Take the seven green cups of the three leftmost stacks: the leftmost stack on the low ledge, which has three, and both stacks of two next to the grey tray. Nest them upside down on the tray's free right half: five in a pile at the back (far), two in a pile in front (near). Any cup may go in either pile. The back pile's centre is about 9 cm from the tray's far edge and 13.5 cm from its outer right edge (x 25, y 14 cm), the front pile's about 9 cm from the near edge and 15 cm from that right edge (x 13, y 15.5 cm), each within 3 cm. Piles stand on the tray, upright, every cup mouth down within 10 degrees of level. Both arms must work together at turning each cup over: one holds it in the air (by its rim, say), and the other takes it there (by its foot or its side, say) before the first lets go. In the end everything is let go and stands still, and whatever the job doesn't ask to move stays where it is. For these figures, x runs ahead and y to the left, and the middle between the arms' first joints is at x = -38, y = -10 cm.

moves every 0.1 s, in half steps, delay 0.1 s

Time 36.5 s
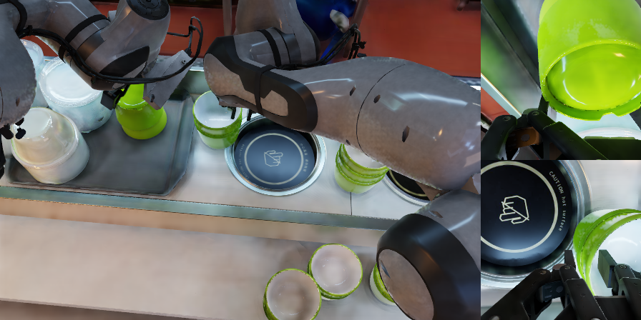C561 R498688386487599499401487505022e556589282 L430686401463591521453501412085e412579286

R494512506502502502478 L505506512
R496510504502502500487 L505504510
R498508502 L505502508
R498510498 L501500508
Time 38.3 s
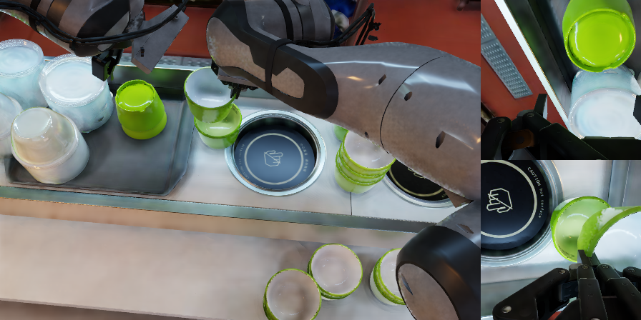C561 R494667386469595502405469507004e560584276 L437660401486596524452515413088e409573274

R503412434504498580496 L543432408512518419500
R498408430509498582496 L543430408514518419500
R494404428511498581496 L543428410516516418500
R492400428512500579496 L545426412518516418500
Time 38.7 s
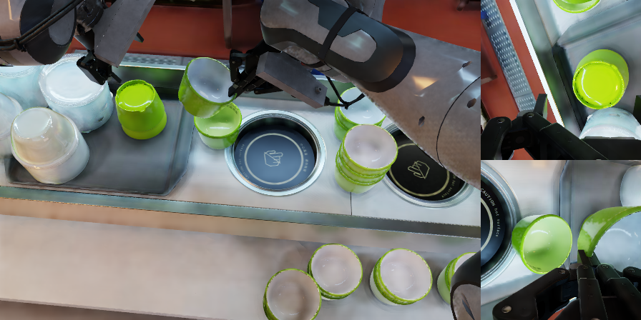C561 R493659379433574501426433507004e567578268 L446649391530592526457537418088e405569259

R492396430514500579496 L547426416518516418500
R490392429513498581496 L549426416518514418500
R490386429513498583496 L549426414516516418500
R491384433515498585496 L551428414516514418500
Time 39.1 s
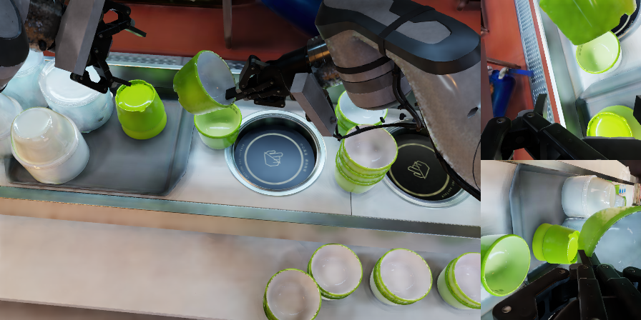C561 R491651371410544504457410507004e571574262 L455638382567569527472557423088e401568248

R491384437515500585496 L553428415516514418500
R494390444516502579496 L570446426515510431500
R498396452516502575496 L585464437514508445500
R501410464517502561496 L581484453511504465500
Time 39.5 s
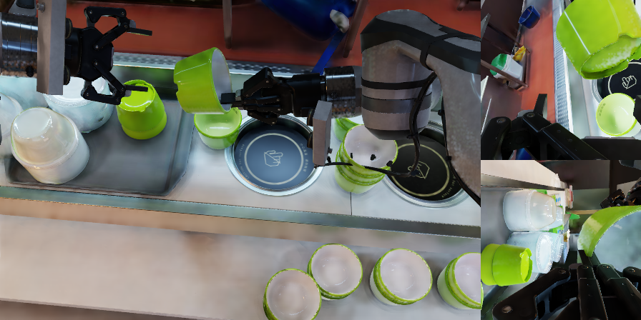C561 R489643363400508504493400506004e572574260 L466629372589539524490568427088e397569243

R504422474516502549496 L568498468508500479500
R505432490515504533496 L535500481507498489500
R506438500514504525496 L509502493506494496500
R508438505514502519496 L494504500506492498500
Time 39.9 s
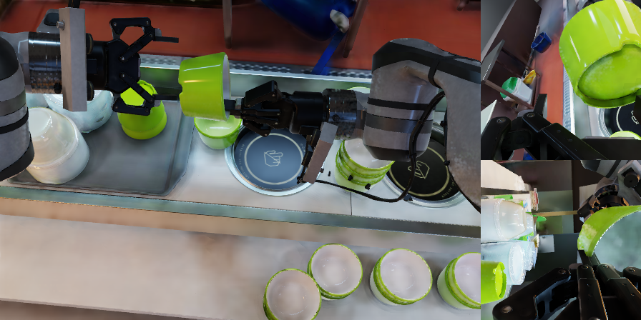C561 R488641359400493505507400505004e573574261 L475628368593531521493569428088e397569243

R509438507511502517496 L490504501506492498500
R509438509511502515496 L490504501506492498500
R507440509511502515496 L490504501506492498500
R507448507511502511496 L492504499506494500500
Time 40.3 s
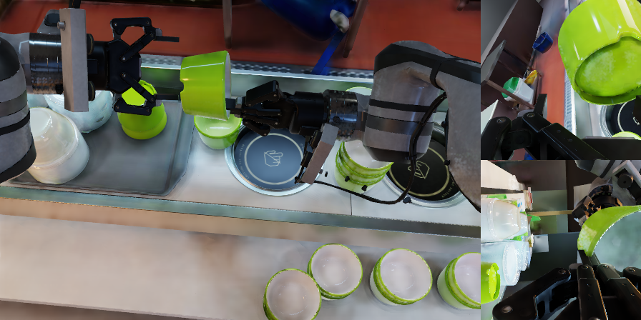C561 R489638359401489506511401503004e573574260 L475628369592530523495569428088e397569243

R502462506508500505496 L494502494
R500476502 L496498494
R496488498 L498496496
R496496496
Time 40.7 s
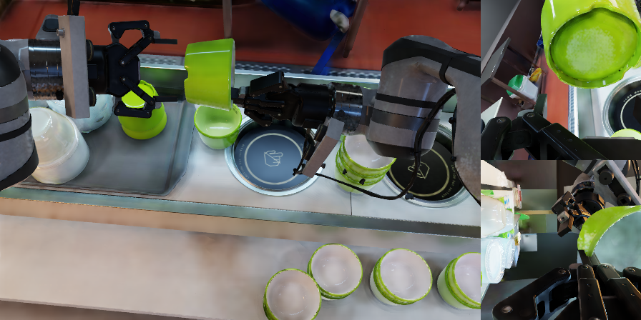C561 R490633360401486505514401499004e573573260 L474629368592530525496571429088e396569241

R498502498
R500506500
R502506500
R502506500
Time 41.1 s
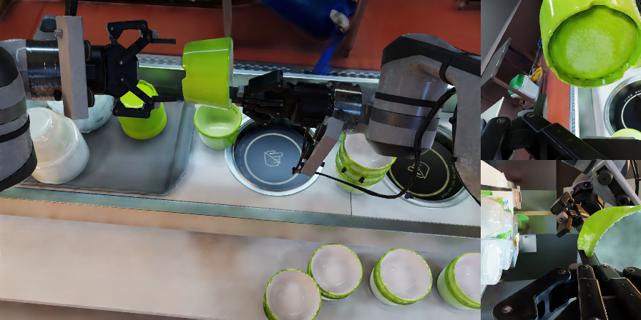C561 R489633359401486505514401499004e573573259 L474628368592530525496571430088e396569241

R500506500
R500506500
R500506500
R500506500
R500506500
R500506500 L517506507
R500506500 L535510509
R500504500 L551506506
L560500503
L552486496
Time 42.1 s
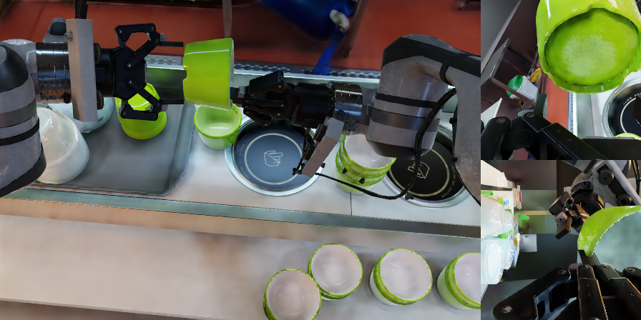C561 R490633359401486505514401499004e573573259 L479630367592530525496570429088e397569242

L541476491
L524476496
L512478499
L506482500
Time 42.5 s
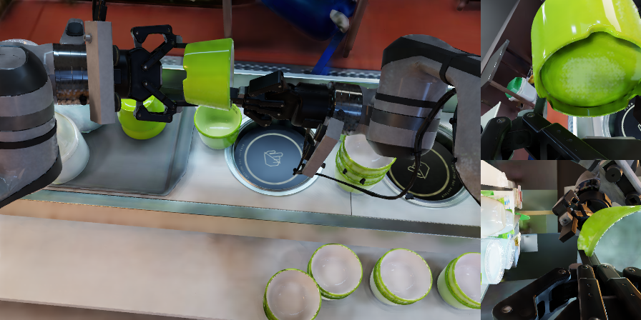C561 R490633359401486505514401499004e573573259 L483629366592530524495571430088e398569242

L506484500
L506484500
L506486500
L504490500498498498460
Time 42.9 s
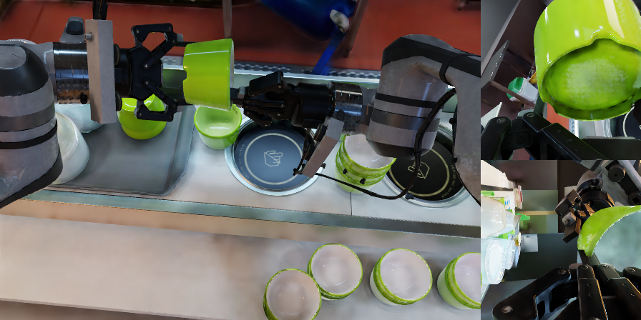C561 R490633359401486505514401499004e573573259 L484627366592530525495571430088e398569241

L500494502498500498460
L498498502498500498460
L498498502498500498460
L498498502498500500460
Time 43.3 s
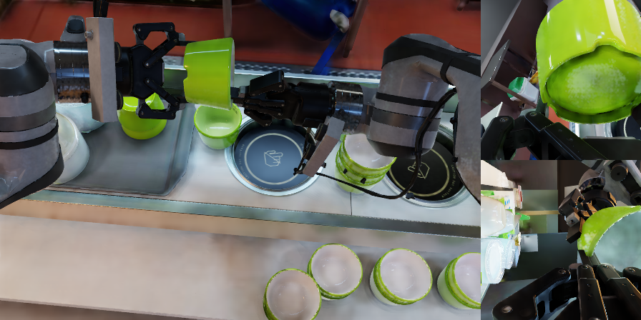C561 R490633360401486505514401500004e573573259 L484627366592530525496571430085e397569241

L498498500500500500460
hold
hold
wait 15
R498504498500500500532
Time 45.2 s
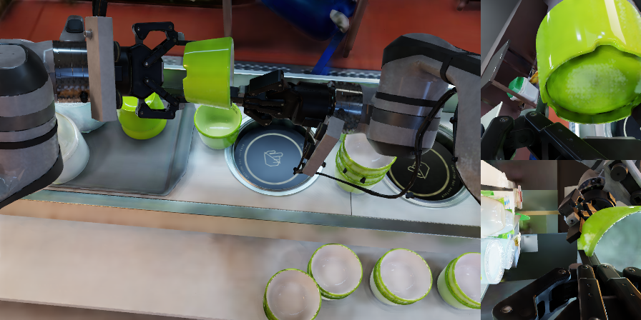C561 R490633360401486505514401499004e573573259 L484627366592530525496571430085e397569241

R498504498500500500532
R500502500500500500529
R506500504500502500520 L502506498
R511498507500504500511 L504508496
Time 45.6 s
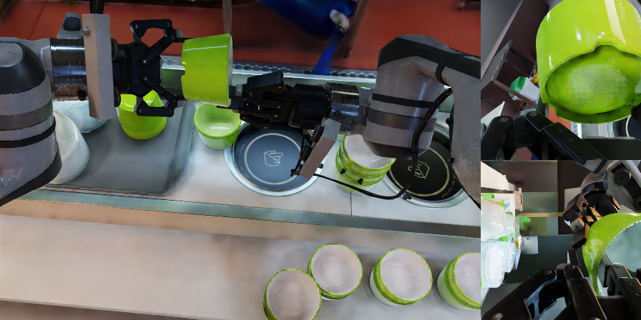C561 R488634359401487504513401499034e573573260 L484626367592530526497571430085e397569241

R511498507 L504508496
R510496505 L504508496
R508496505 L504508496
R506496504 L504508496
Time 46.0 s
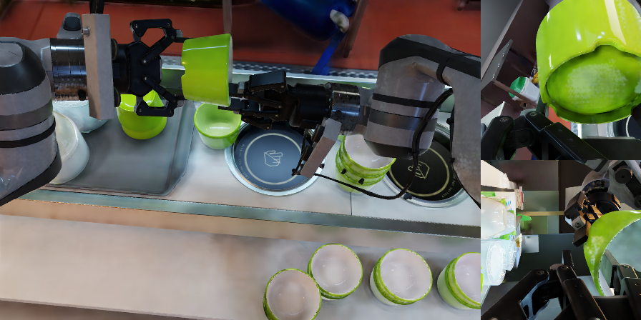C561 R489634359401487505513401499036e573573260 L484626367592530526497571430085e397569241

R502496500 L504508498
R500496498 L502508498
R500496498 L500506500
R500496498
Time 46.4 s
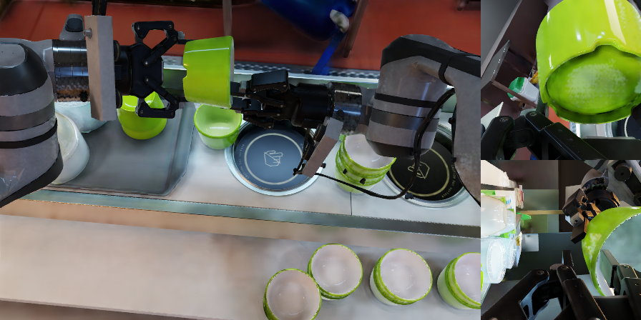C561 R489634360401487505513401499036e573573260 L484627366592530525496571430085e397569241

R514498497 L462502505498500504490
R530500498 L427500510499498508490
R560512499500500494500 L394506529496494528490
R586522499499498488500 L375510544494490547490
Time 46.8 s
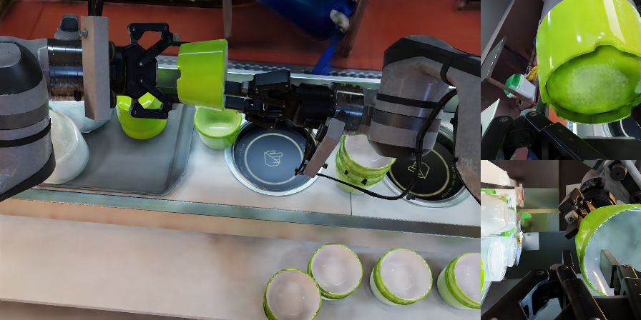C561 R492635361401488507512401499036e574573259 L477630368590536525491570429085e397569241

R571542508497496464500 L392516559491486567490
R544558521496494444500 L414522573490482581490
R511568533492496428500 L432532582493480585490
R490568545494496420500 L441540589495480583490
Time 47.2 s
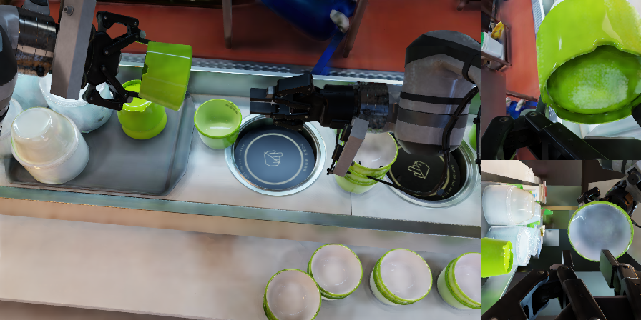C561 R502643363400505507495400500036e575573259 L461635373571566526472560425085e399569240

R482568552493496416500 L439546593494482581490
R481570558493498416500 L432550598494482579490
R485574561493500418500 L430548600494482579490
R487578567493500418500 L432546598492482577490
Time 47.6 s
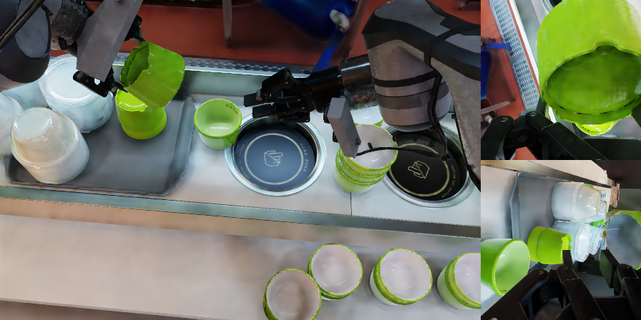C561 R501656368414551505449414502036e572573258 L448644384526592528454537419085e404569250

R488584571492500420500 L433544594490484577490
R486590577492502420500 L433542594490484577490
R484594582494502420500 L437542591492484573490
R485594583494502420500 L443544589491484569490
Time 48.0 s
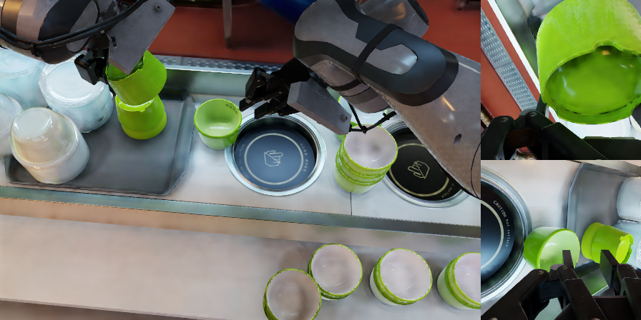C561 R501665373439579503421439503036e569575262 L437652392488596524450515415085e408570263

R484588582494504426500 L464560573494488553490
R488582579497504432500 L483576560495492537490
R491568567496504446500 L507576536497496514490
R498554554494504456500 L520566518500500498490
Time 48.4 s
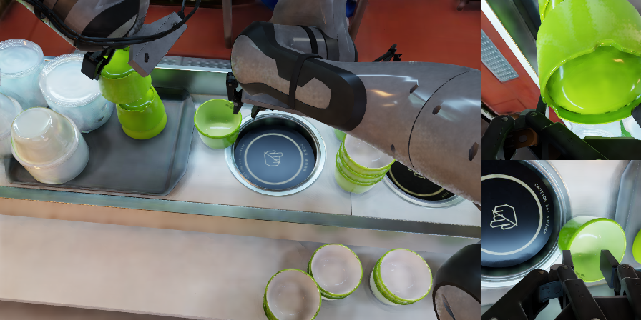C561 R499678382474597503403474503036e562581273 L429664401460589519453498412085e410575279

R503534542494504472500 L521534510502502494490
R507518532495504482500 L519508509504502494490
R508510523495504488500 L514496505504502496490
R507508517495502490500 L512494505504502496490
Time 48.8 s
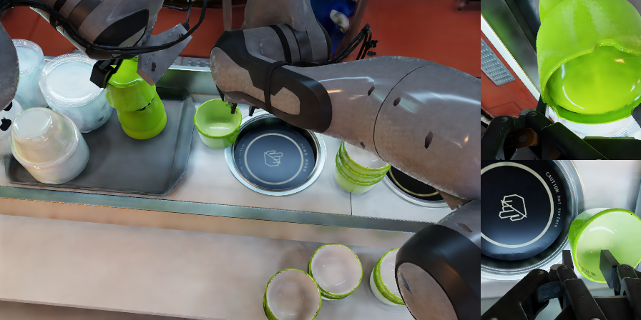C561 R499681386483598502402483504036e558586278 L430669402460590518454497411085e411577283

R505508512495502492500 L512494505504502496490
R505510510495502492500 L512494505504502496490
R501510510498502494500 L510496503
R499508508 L508496499
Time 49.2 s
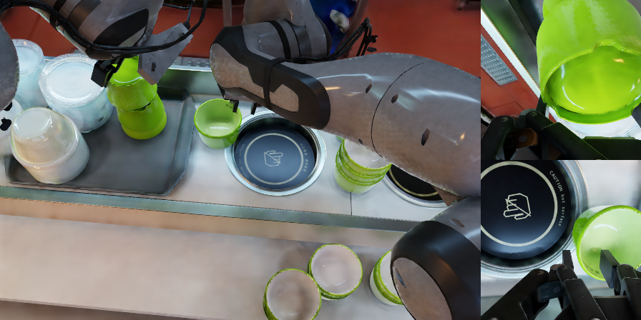C561 R500682386485599500401485505036e557587280 L430669403461590519453499412085e411577283

R498504506 L506498498
L504498496
R502496500 L504500494
R502496498 L504502494
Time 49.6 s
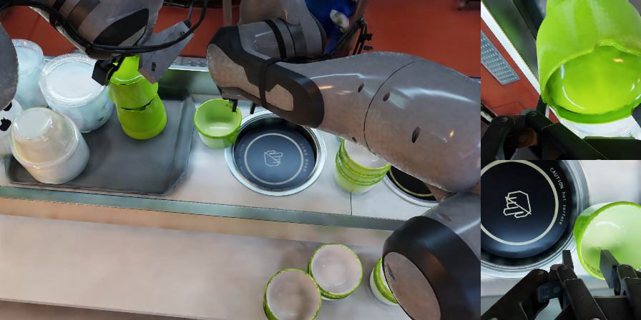C561 R499683387486599500401486506036e556588281 L431668403462590520453500412085e411577282

R502496496 L502504496
R502498496 L500504496
R502498496 L498502496
R502498496
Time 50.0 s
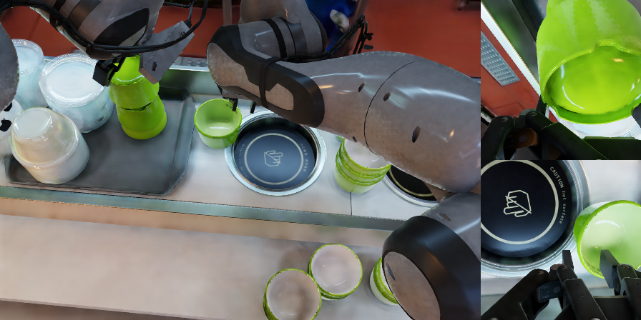C561 R499683388486599500401486506036e556588281 L431668402462590520453500412085e411577282

R502498496
R502498496
R502498496
R502498496
R502498496
R502498496
R498520496 L500514502
R494540494 L502526502
R490564497 L500540502
R484578501 L500548502
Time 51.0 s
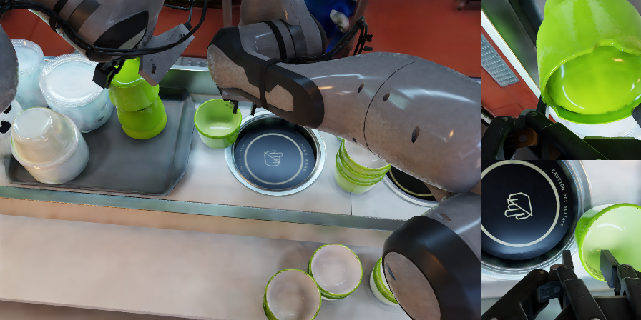C561 R500685386487599499401487506036e556589282 L431670402463591520452499412085e411577282

R481582510 L500550506
R481578512 L501550508
R485560513 L501540512
R487544515 L499532514
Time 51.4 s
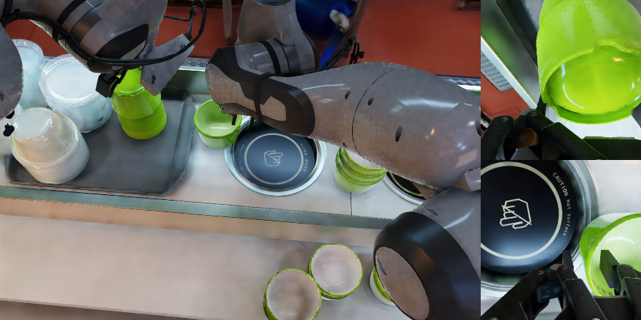C561 R498695385487599498401487506036e555590283 L431676400464591519453499412085e411577283

R489526515 L499520514
R489516513 L499512514504500506490
R489512513504500502464 L499508514504500506514
R489512513504500502464 L499506514504500506500
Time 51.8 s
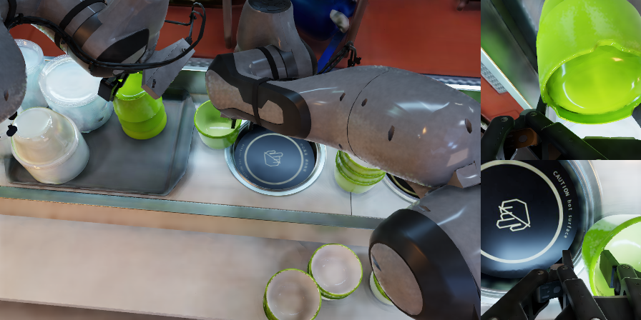C561 R498697385487599498401487506032e555591284 L431678400464591519453499412085e411578284

R489512513504500502468 L497506514504500506500
R491512513504500502478 L497506514502500506500
R491512511504500502487 L497508512
R494512506502500500495 L499508510
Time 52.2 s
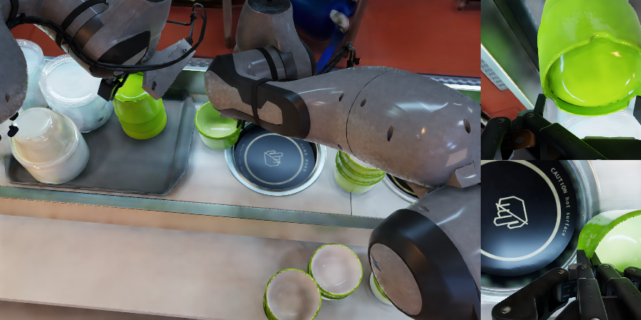C561 R498697387486599500401486506005e555591284 L431678401462591520453500412089e411578284

R496514504500500500495 L501506510
R498514502500500500495 L501502508
R498512502 L503498508
R498512500 L500496506
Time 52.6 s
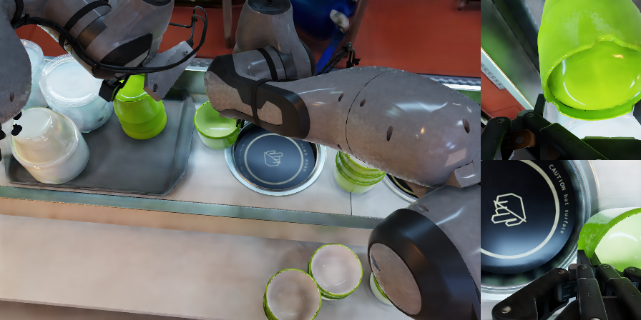C561 R497697387486599501401486506005e555592284 L431679402462590520453499412089e412578285

R498512500 L500496502
R498512500
R498486500 L498466498
R498458500 L498434498
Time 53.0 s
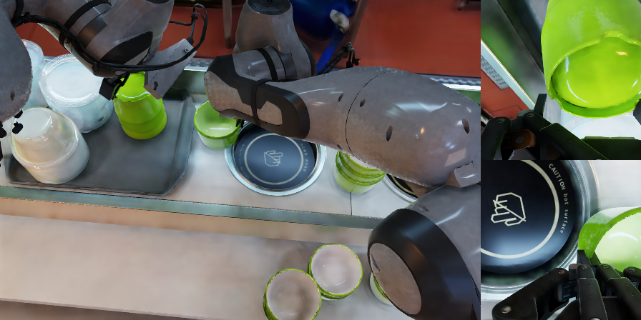C561 R497697387486599501401486506005e555592284 L431679403462590520453500412089e412578285

R498422498498500502495 L496400496
R498386496498500504495 L493374493
R496364480500500524495 L510380471498506476500
R495356462500500544495 L528394450500512454500
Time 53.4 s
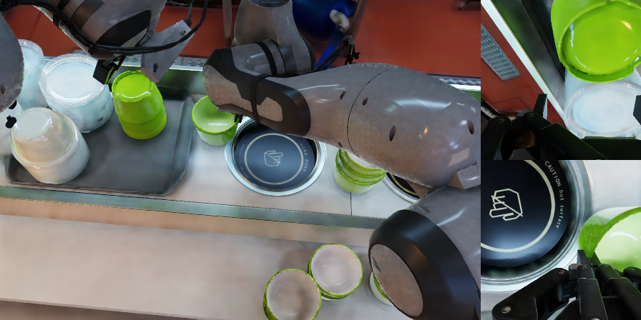C561 R495689389484599502402484506005e556590283 L431664405462590522454502411089e411576281

R498364444499498562495 L539418431503516436500
R505378433502496572496 L540436421506518425500
R509388431506498574495 L539446413510518421500
R504392427508498576495 L539450407512518419500
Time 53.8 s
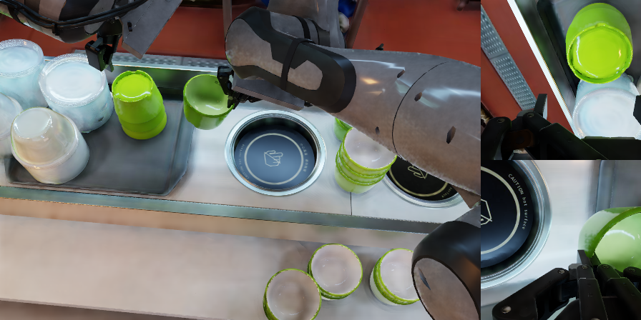C561 R493673384452587501413452506005e563583276 L440652399498597524452520415089e408572269

R500392426508500574495 L541448406514516419500
R496390428510500573495 L541444406514516419500
R496388426510500573495 L541444410516514420500
R494382424510498575496 L545442412518514420500
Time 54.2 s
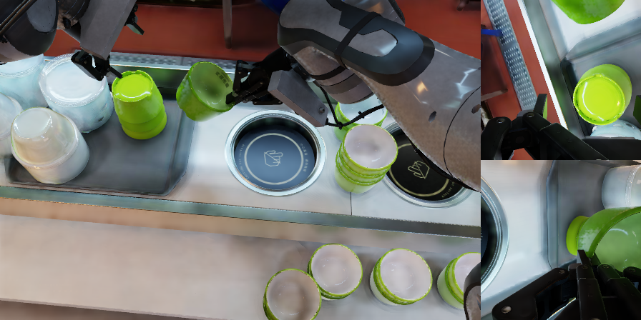C561 R491662377423564503437423507005e569577267 L449643389541588526460543419089e404569255

R494378426510498577495 L547442414518514420500
R494376430512498579495 L549442412516514418500
R495376434512500579496 L551444410516514418500
R495378436512502579495 L551444412516514418500
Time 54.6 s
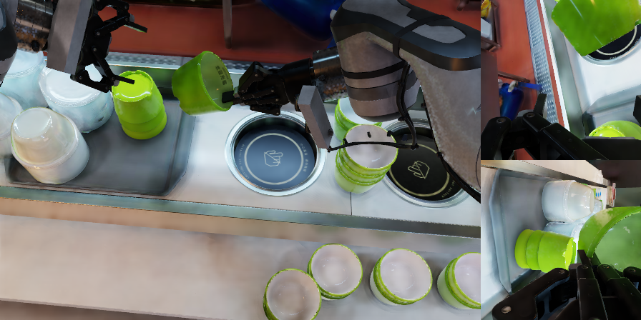C561 R489649369405530504470405506005e572574262 L457634380574561526477561424089e400568246

R499390442514502573496 L568458422515510431500
R502400448513502567495 L583472433513508443500
R505418459512504553495 L580488449509504465500
R508434471511504543496 L569498464506502479500
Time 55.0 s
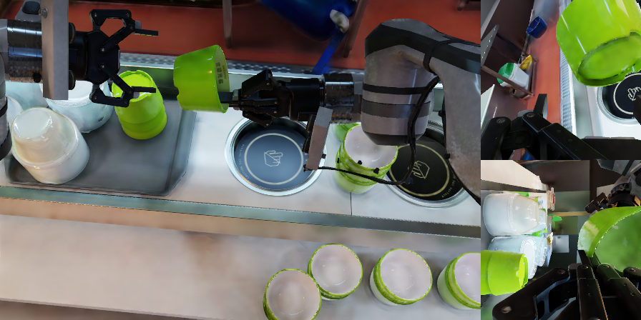C561 R488641362400502504498400505005e573574261 L467629372590537524491568427089e398569243

R509444483510504529496 L536498477507498489500
R511450493512504519496 L511500489507494493500
R512452499511504515496 L496504494506494498500
R512452501509504513496 L492506497506492498500
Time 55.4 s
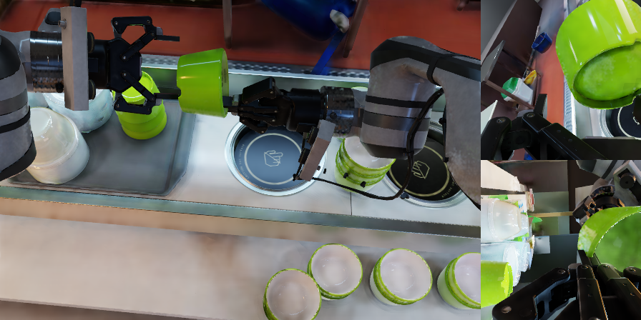C561 R487639359400492504508400504005e573574261 L475628369593531521493569428089e398569243

R510452501509504513496 L490506495506494498500
R510462499507504509496 L490506495506494500500
R508474497506502506496 L491506493504494500500
R504484494 L493500493
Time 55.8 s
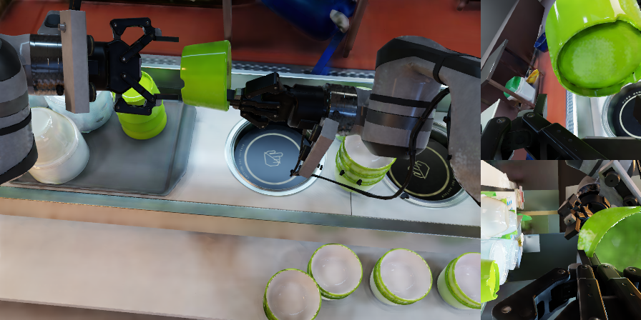C561 R488634360401486505514401500005e574574261 L475629369592531524495570429089e398569243

R502492494 L496498494
R500498494 L498496496
hold
hold
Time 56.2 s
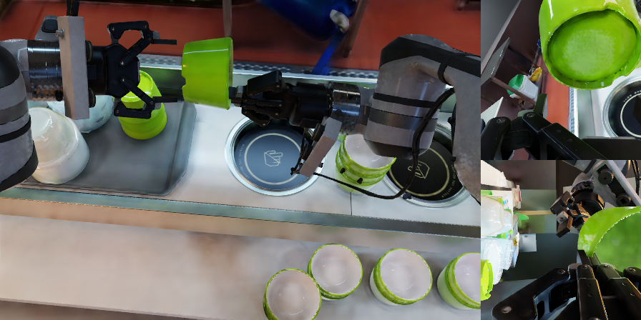C561 R489633359401486505514401499005e574573260 L474628368592530525496571429089e397569241

L498502504
hold
hold
hold
